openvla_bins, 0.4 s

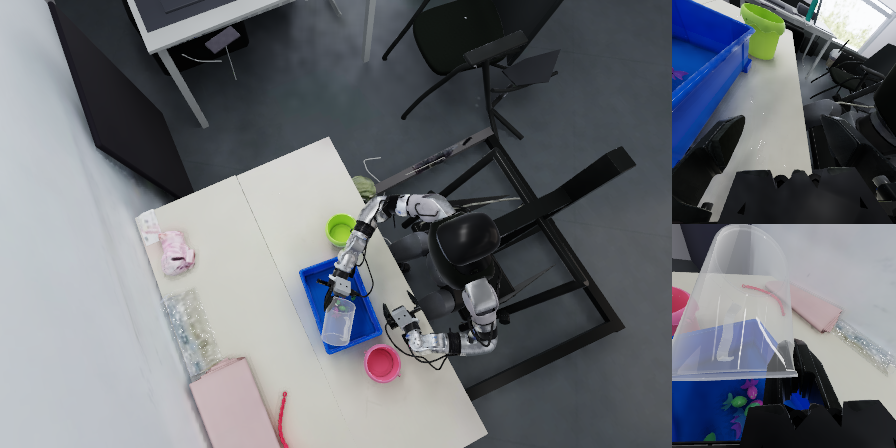R -28 264 1239, -38 93 1, -90 -37 -23, 6. L 205 254 1330, -31 -70 64, 84 -51 -16, 83. Camera 1427, 0 -30 -95

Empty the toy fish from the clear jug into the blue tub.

127 112 131 211 140 122 0 128 128 128 128 128 128 253
